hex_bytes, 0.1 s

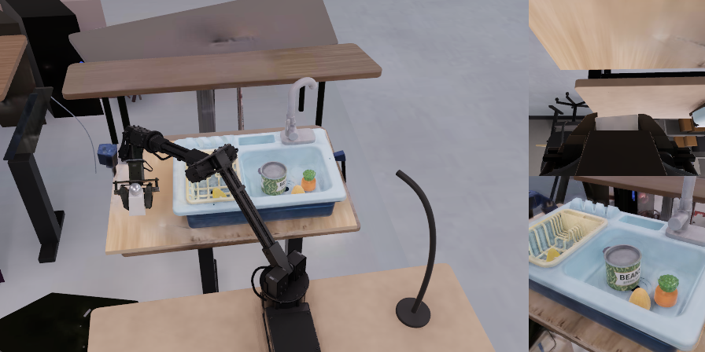R -281 862 866, 9 66 -74, 99 0 11, 35. Camera 927, 0 67 74, 100 0 0

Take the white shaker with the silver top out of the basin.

82080181A7F57F77F9FFF
